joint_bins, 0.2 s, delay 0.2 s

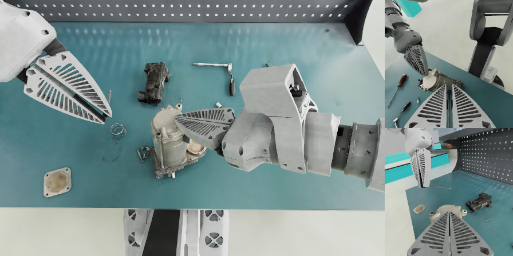R joints -98 -52 14 -138 53 -55 33, 427 -63 229, 39 78 -49, 84 -52 -16, 0. L joints -32 48 135 -87 -44 -44 -64, 420 70 267, -28 -58 -76, -58 74 -35, 10. Camera 255 -89 546, 44 1 -90, 2 -100 0

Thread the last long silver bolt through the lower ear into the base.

128 128 128 128 128 128 128 0 127 136 129 124 107 140 128 0
